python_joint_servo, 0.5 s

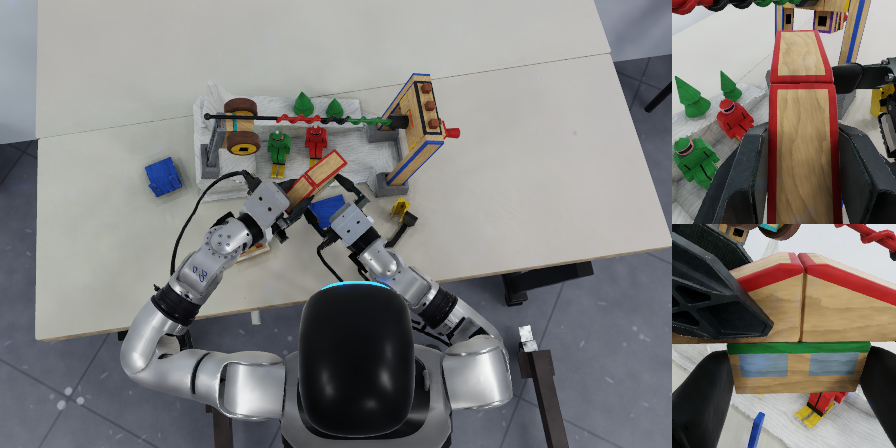R joints -28 -16 39 -13 7 9 -9, 318 53 125, 76 64 10, 60 -76 24, 63. L joints -26 68 -11 -31 -57 32 -14, 304 78 150, 63 -71 -30, -77 -63 -13, 31. Camera -32 36 1013, 31 -1 -95, -4 -100 0
right.servo_j([-0.481, -0.278, 0.679, -0.229, 0.121, 0.156, -0.154])
right.gripper.move(0.063)
left.servo_j([-0.456, 1.184, -0.185, -0.535, -0.998, 0.558, -0.238])
left.gripper.move(0.031)

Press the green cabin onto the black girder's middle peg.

right.servo_j([-0.481, -0.277, 0.679, -0.225, 0.121, 0.149, -0.153])
right.gripper.move(0.049)
left.servo_j([-0.458, 1.186, -0.183, -0.537, -1.002, 0.561, -0.236])
left.gripper.move(0.045)
